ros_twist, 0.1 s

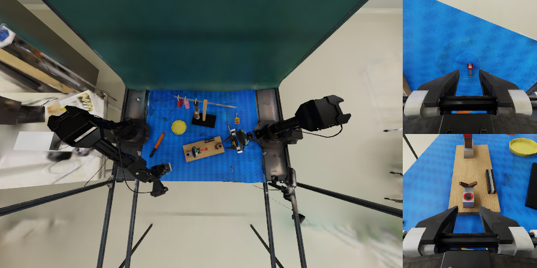R -75 -157 56, -23 84 -48, 96 26 -1, 37. L -236 256 47, 5 1 -100, -34 94 -1, 30. Camera -158 7 802, 20 0 -98, 1 -100 0

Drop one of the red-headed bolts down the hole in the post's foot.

right_twist: {linear: {x: 0.000, y: 0.000, z: 0.000}, angular: {x: 0.00, y: 0.00, z: 0.00}}
right_gripper: {position: 0.037}
left_twist: {linear: {x: 0.003, y: -0.001, z: -0.032}, angular: {x: 0.00, y: 0.00, z: 0.00}}
left_gripper: {position: 0.026}
